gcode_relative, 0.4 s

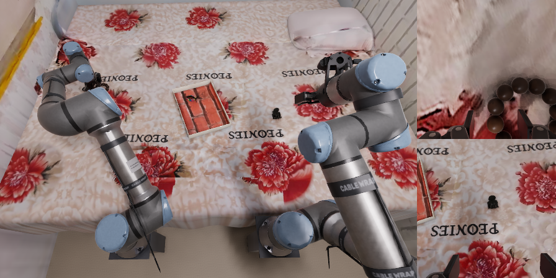R 375 -373 417, 46 -3 -89, -2 -100 2, 88. L 785 627 22, 3 8 -100, 95 -32 0, 51. Camera -85 -23 999, 49 0 -87, -1 -100 -1

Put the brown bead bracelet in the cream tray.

T2 G91 G1 X-0.1 Y0.4 Z0.3 A0.1 B-0.2 C0.0 S0.0
